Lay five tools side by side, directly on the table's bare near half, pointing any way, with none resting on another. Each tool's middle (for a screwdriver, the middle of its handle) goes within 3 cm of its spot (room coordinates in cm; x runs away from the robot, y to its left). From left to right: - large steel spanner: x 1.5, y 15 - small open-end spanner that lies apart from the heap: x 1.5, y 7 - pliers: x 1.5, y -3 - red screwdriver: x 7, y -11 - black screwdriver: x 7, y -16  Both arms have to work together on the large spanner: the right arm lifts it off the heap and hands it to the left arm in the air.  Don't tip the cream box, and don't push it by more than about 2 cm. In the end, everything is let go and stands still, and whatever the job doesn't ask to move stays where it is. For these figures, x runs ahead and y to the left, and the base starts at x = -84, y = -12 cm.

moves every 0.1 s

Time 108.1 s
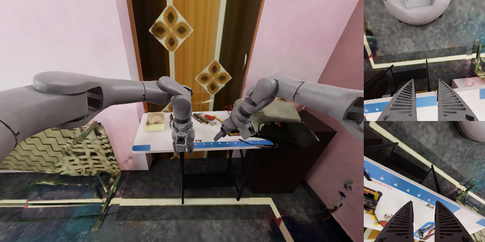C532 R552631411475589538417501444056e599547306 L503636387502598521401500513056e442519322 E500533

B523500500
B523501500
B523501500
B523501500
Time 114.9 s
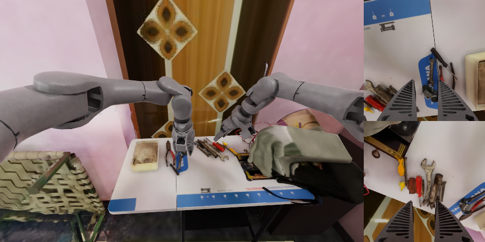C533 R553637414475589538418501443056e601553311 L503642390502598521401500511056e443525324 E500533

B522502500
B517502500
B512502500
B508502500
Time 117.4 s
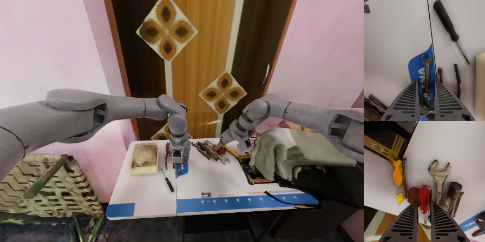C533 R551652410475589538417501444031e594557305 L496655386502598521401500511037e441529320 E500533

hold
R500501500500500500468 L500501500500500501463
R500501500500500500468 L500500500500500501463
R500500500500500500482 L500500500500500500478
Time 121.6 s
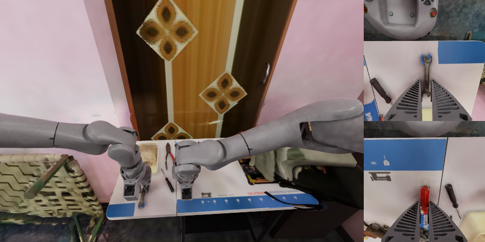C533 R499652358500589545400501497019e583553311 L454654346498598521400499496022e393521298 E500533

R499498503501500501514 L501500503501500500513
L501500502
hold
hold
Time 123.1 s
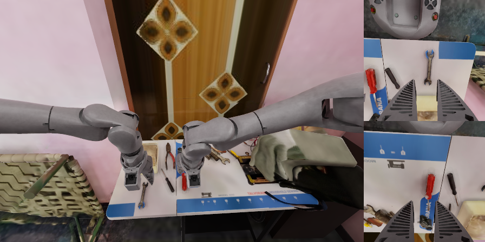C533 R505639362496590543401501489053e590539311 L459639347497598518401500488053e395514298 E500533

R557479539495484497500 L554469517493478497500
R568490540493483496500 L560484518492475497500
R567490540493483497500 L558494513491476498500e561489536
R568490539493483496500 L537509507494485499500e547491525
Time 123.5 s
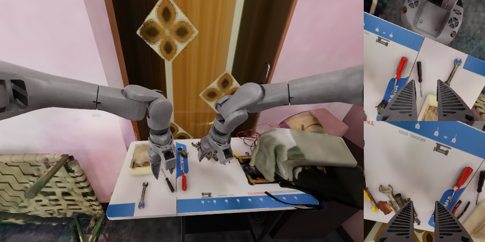C533 R525635375489594534406501467053e601528306 L478634352497600506409500459054e412510310 E500533

R567491538493483496500 L519515509499494500500
R564495534492484496500 L507511503
R559497531492485496500 L504505499
R538509519494490498500 L502501498e509486500
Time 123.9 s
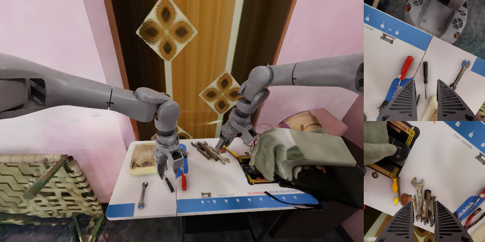C533 R551633390486597522417501444053e598526308 L482638353496600505411499454054e419509313 E500533

R523522508496495498500 L502501499e511482500
R508517501 L504493506
R499507499 L504495504
R500502500
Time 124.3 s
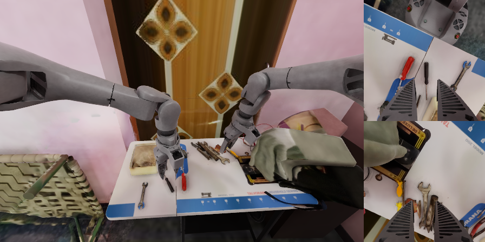C533 R555637391487597519419501442053e595528310 L483637354497600505411500454054e422506313 E500533

L499502499
hold
hold
hold
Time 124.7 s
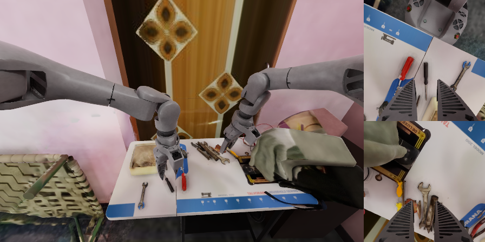C533 R555637391487597519419501442053e595528310 L482637354497600505411499454054e422506313 E500533

hold
hold
hold
L500510500500501500480
L499520500500501500480
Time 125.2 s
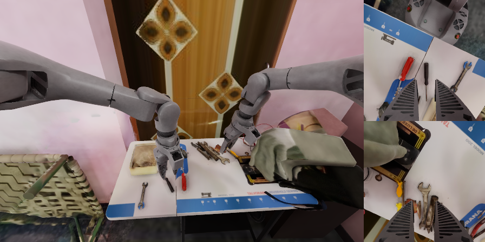C533 R555637391487597519419501442053e595528310 L483638354497600505411500454044e422506314 E500533

L498532500500501500491
L499539500
L499533498e511514507
L500524498e510509505
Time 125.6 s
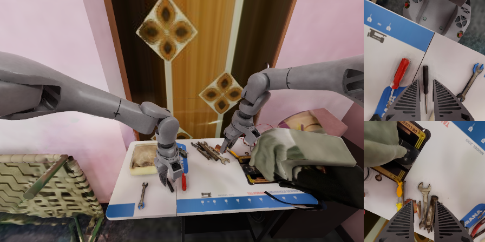C533 R555637391487597519419501442053e595528310 L482651354497600505411500455033e426512316 E500533

L501514500
L500511499
L499507499
L499504500
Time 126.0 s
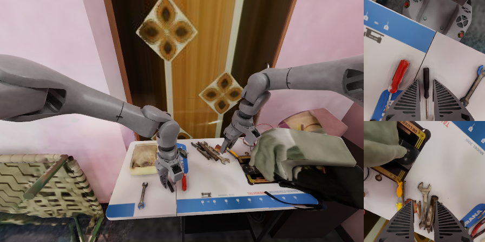C533 R555637391487597519419501442053e595528310 L482654354497600505411500455033e427514317 E500533

L499502501501500500467
L499502501500500500467
L499502501500500500485
L499502501500500500488
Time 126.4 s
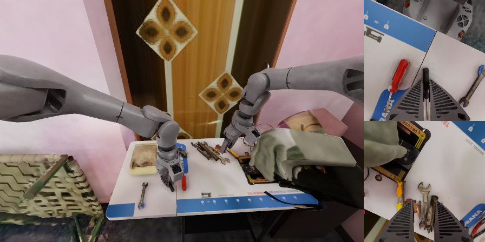C533 R555637391487597519419501442053e595528310 L482655354498600505411500455013e427514317 E500533

L499502500500500500488
L499501500500500500488
L500497500
L500493500
L499484500
L500475501
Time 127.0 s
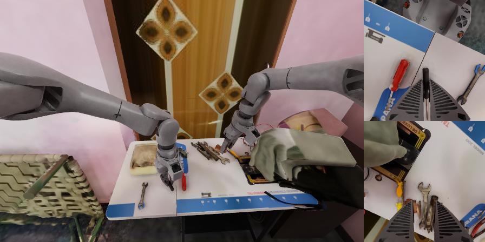C533 R555637391487597519419501442053e595528310 L482651354497600505411500455013e426512316 E500533

L500474501
L500476502
L500486501e502486497
L500494501e504491499
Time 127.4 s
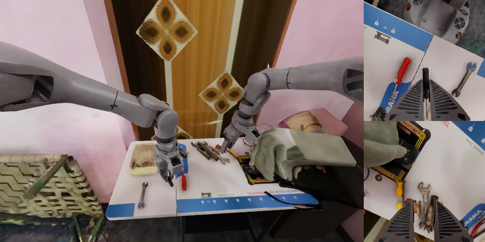C533 R555637391487597519419501442053e595528310 L482644354497600505411500454013e425507315 E500533

L502497501
L502498500
hold
hold
hold
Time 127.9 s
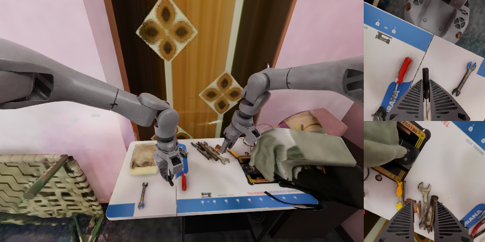C533 R555637391487597519419501442053e595528310 L482644354497600505411500455013e426506315 E500533

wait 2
L506493501500502500490
L513485502500505500490
L530482504500513501490
L544484505500519501490
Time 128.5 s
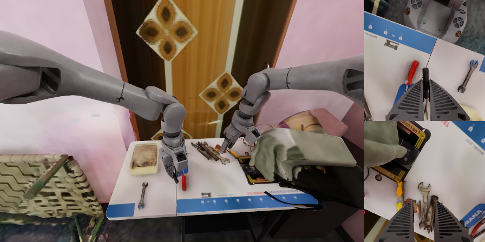C533 R555637391487597519419501442053e595528310 L491638355498600505406500465013e431505315 E500533

L556499505500525500490
L559514505500528501490
L543532501500521501490e549523508
L527543499500513500490e537527505
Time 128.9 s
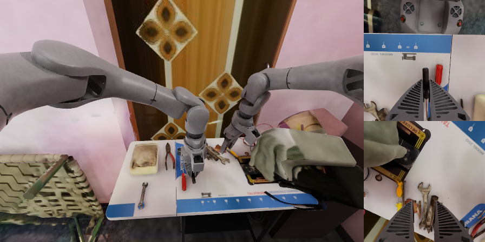C533 R555637391487597519419501442053e595528310 L510644357500600506400500495013e448510318 E500533

L510536499500506501490
L503526498
L500517500
L499513500
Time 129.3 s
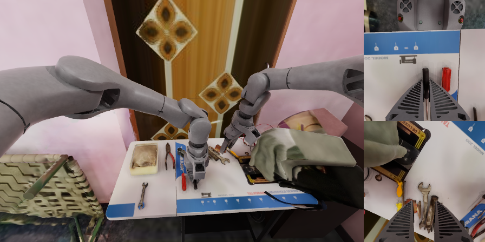C533 R555637391487597519419501442053e595528310 L512652356500600506400500498013e453515319 E500533

L499508500500500500516
L499505501500500500516
L499503502501500500514
L498502502
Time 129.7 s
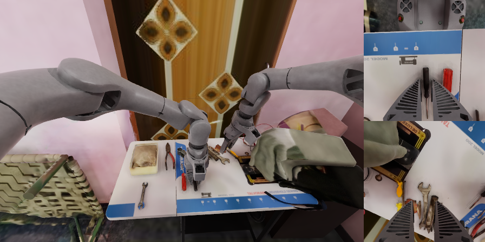C533 R555637391487597519419501442053e595528310 L513654356500600506400500498026e453516319 E500533

L498502502
L498501503
L499501502
hold
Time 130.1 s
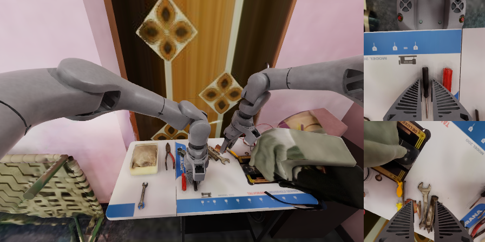C533 R555637391487597519419501442053e595528310 L512654356500600506400500498026e453516319 E500533

hold
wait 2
L499490500
L499479500
L496459507501499500529
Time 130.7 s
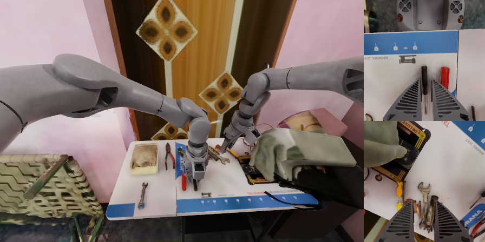C533 R555637391487597519419501442053e595528310 L511649356500600507400500498032e451513319 E500533

L491447513502498500529
L477456532505496500516
L465472547507494501500
L458483555508493501500
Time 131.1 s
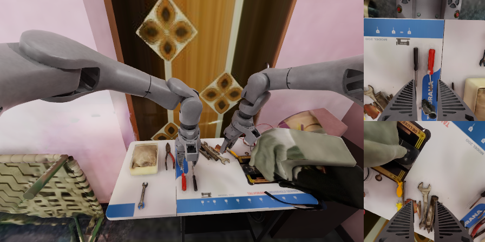C533 R555637391487597519419501442053e595528310 L501636370498599513400499492053e445505317 E500533

L458485556508493501500
L459490553508493501500
L462493550508494501500
L476506531504497500500
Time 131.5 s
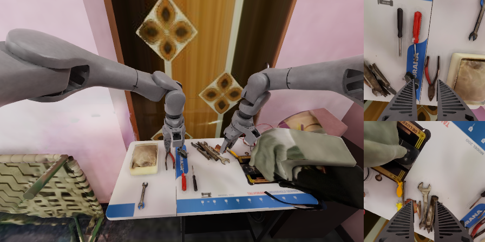C533 R555637391487597519419501442053e595528310 L487632389495597523401499484053e441505317 E500533

L490518513501499500500
L498516501
L501506498
hold
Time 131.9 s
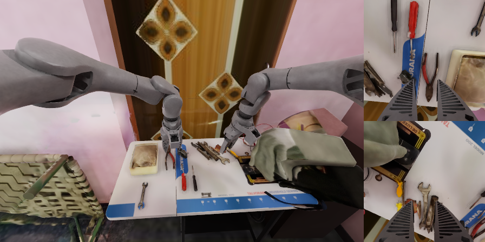C533 R555637391487597519419501442053e595528310 L484637392495597524402499482053e442509318 E500533

hold
R499510500 L501510501500500499473
R499520500 L501520501500500499473
R500532499 L500532500500499500487
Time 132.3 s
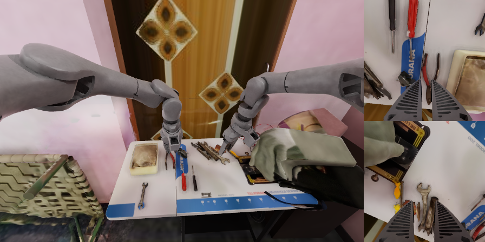C533 R554641391487597519419501442053e595530310 L484640392496597524402500483023e442510318 E500533

R501539499 L501538500
R501533498 L501532498
R501523498 L501522498
R501515500 L501514499
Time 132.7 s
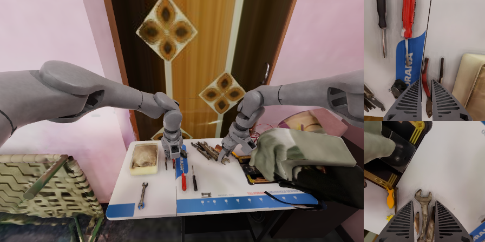C533 R554652391487597519419501442053e593536310 L484652392495597524402500482025e445518320 E500533

R501512500 L501511500
R501506500 L501506500
R501503499 L501502500
R501501500500500500460 L501500500500500500475
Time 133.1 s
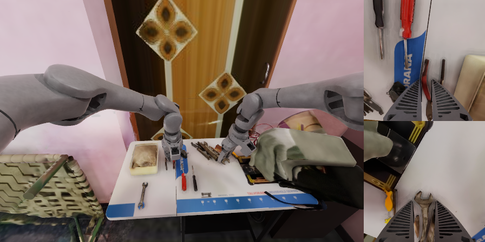C533 R554655391487597519419501442045e592538310 L484654392495597524402500482020e446520320 E500533

R501501500500500500460 L500500500500500500475
R501501500500500500463 L500500500500500500486
R501501500500500500463 L500500500500500500486
R501501500500500500463 L500500500500500500486
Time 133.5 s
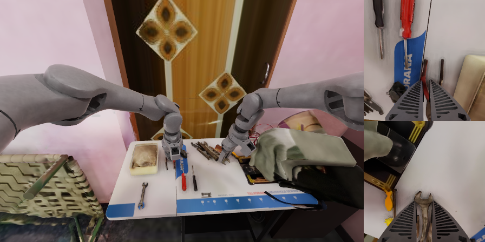C533 R554655391487597519419501442038e593538310 L484654392495597524402500482014e446519320 E500533

R501497499 L500496500
R501493499 L500492500
R503483499 L500483501
R504475499 L500474501
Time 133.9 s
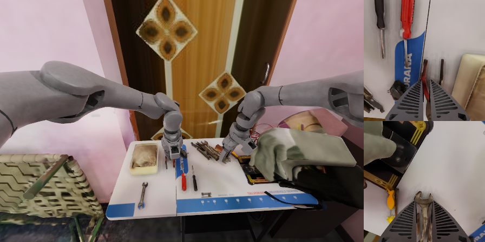C533 R555652391487597519419501441038e594536310 L484651392495597524402499482015e445517320 E500533

R503473499 L501473501
R503476499 L501475501e489488498
R502485499 L501484500e492494499
R500493499 L499494500
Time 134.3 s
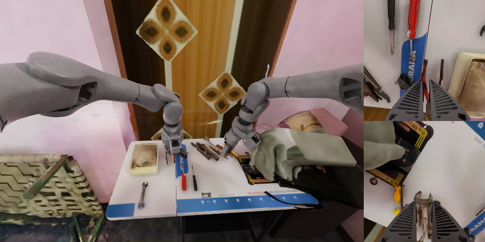C533 R556645391487597520419501441038e596532309 L485644392495597524402500481015e442514319 E500533

R499498499 L498498500
R499498499 L498498501
R500498499 L498498501
R500498499 L499498501
L499498501
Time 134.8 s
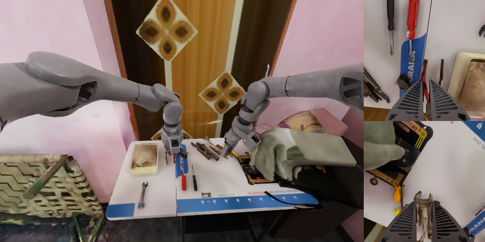C533 R556644391487597519419501442038e596531309 L485644392495597524402500482015e442513319 E500533

hold
hold
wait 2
L500494492
L500489484
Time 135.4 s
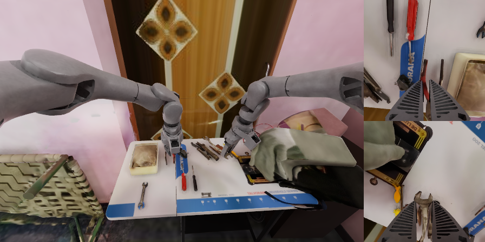C533 R556644391487597519419501442038e596531309 L484643391495597524402499482015e441513319 E500533

L499483467500501499490
L499479453500502499490
L499486442500502499490
L499494439501502499490
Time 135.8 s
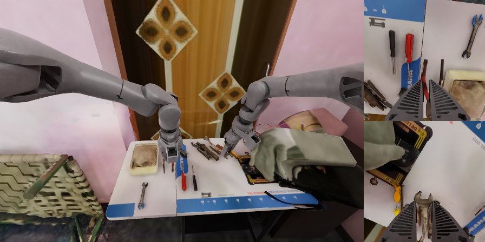C533 R556644391487597519419501442038e596531309 L484637370496597524401500486015e428503315 E500533

L499501436500503500490
L500502435500503500490
L500505435500503500490
L500508435500503499490
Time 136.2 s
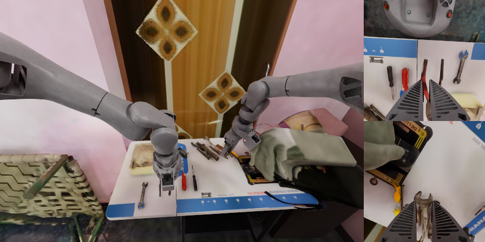C533 R556644391487597519419501442038e596531309 L483639344497597524400499490015e422502312 E500533

L500523454
L500536470500501499490
L502534484
L503526490
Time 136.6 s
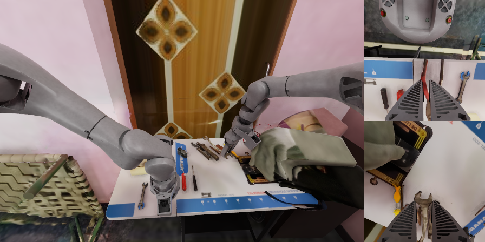C533 R556644391487597519419501442038e596531309 L482650334498597525400500492015e422508314 E500533

L503517498
L502513498
L502507498500500500514
L501504498500500500514
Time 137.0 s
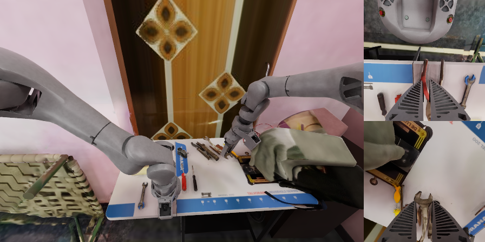C533 R556644391487597519419501442038e596531309 L483654334498597525400500492015e424511315 E500533

L501502499500500500513
L500502498
L500502498
L500502498
L500502498
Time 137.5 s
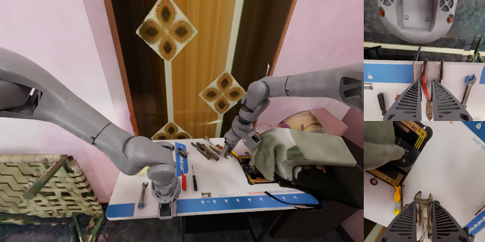C533 R556644391487597519419501442038e596531309 L483654334498597525400500492026e424511315 E500533

hold
hold
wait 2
R497497497 L499490500500501500500
R494494494500498500490 L498480500500503500500
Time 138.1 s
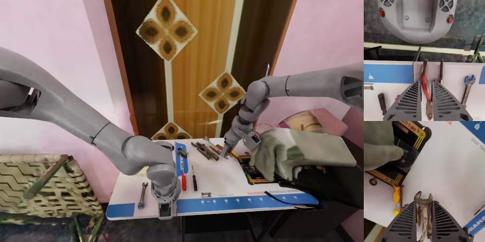C533 R555644390487597519419501441038e596531309 L483652333498597525400500494026e423509314 E500533

R488489490500497500490 L495461502499509500529
R485485488500496500490 L494447504499514501529
R479481483500494500490 L499452511500524501516
R476479480501492500490 L503465514500532500500
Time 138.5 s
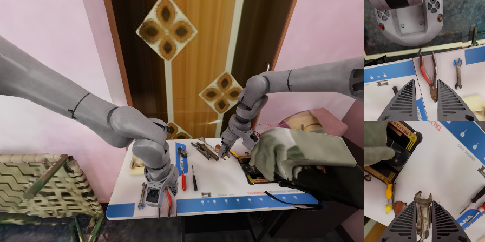C533 R548638383486597517423500436038e597527308 L483637334504597523402499520054e417495307 E500533

R471481476501489500490 L503475517500534501500
R470485474501486500490 L504478517500534502500
R468490473500482500490 L505480516499535502500
R468493474501480500490 L504481514499535502500
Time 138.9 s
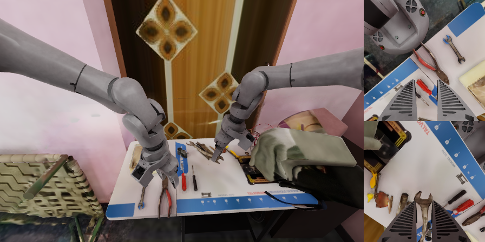C533 R538634374483597514435500424038e598522308 L486630339513597518420499560054e418488304 E500533

R467496474501479500490 L502482513499534502500
R466498473501478501490 L502482512499534502500
R465499473501478501490 L502483512499534503500
R465499472501478501490 L502485510498533503500e502505504
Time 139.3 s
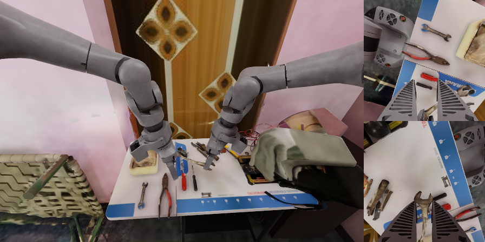C533 R524633361479597508464500407038e596519309 L489621345519598509465498594054e420486304 E500533

R466499473501478500490 L503487508498531502500e503504504
R467499474501478500490 L502491507498530502500
R471499478501481500490e489499506 L504502505499519501500
R475499481500484501490e491501505 L503512504500509500500
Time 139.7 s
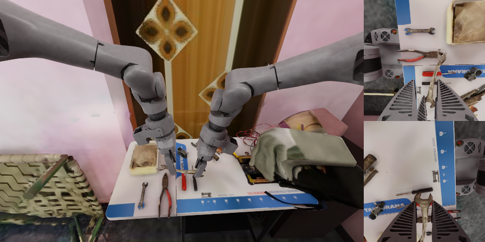C533 R512632352478597503490501400038e592517311 L489620348518598501499499600054e422487305 E500533

R482501484500489501490 L501511501499503500500
R486502488500492501490 L501504499
R492501494500495500490
R496501498
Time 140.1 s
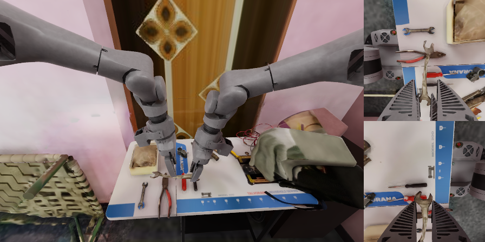C533 R508632348477597500499500400038e590517312 L489622348518598500500500600054e423488306 E500533

R498501501
R499500502
R498500502
R499500501
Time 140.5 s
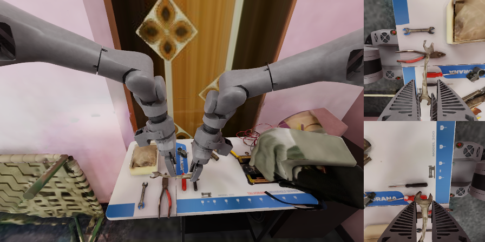C533 R508632348477597500500500400038e590517312 L489622348518598500500500600054e423488306 E500533

hold
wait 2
L502511500
L505522500
L505527499
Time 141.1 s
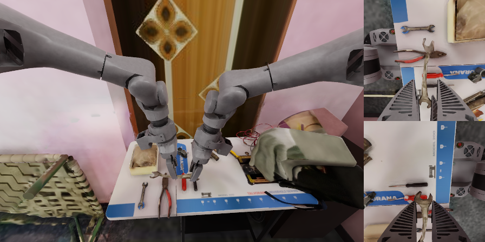C533 R508632348477597500500500400038e590517312 L491627348518598500500500600054e424491308 E500533

L503528498
L501521499
L500514500
L499507501
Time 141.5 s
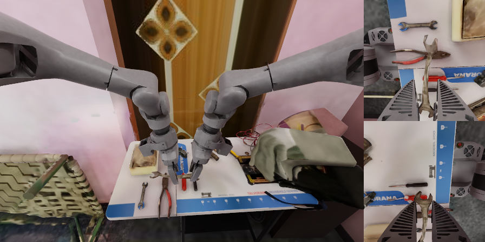C533 R508632348477597500500500400038e590517312 L492634347518598499500501600054e426495311 E500533

L499503501
L499501502501500500460
L499501502501500500460
L500501500500500500464
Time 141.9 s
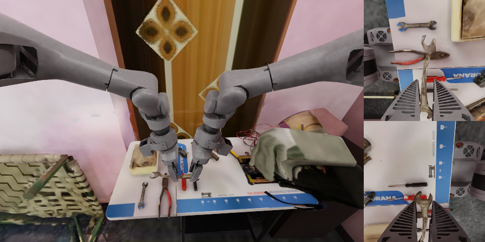C533 R508632348477597500500500400038e590517312 L491634348518598500500500600035e426495311 E500533

L500500499500500500465
L500500499500500500465
L500500500500500500465
L500500499
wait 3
R500500500501500500520
R500500500501500500520
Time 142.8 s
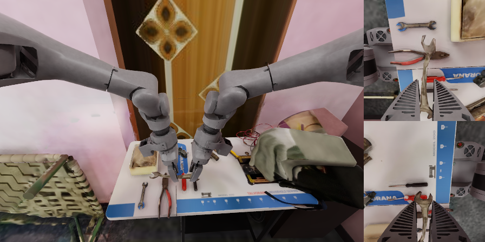C533 R508633348477597501500501400045e590517312 L491634348518598500500499600035e426495311 E500533

R500500500500500500518
R500500497
hold
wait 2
R507494500 L489502501
